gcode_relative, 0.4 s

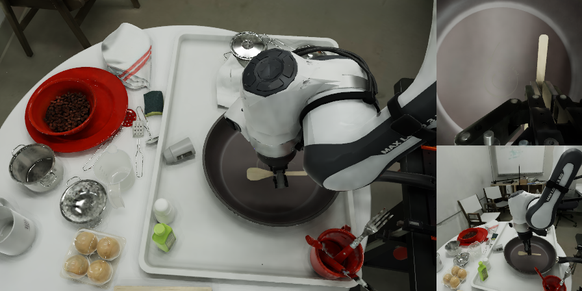R 473 -1 95, -18 -5 -98, -19 98 -1, 11. Camera 557 303 785, 6 -45 -89, -99 -13 -1

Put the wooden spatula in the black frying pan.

G91 G1 X-17.8 Y-28.5 Z-23.5 A-0.1 B-0.2 C0.3 S0.0
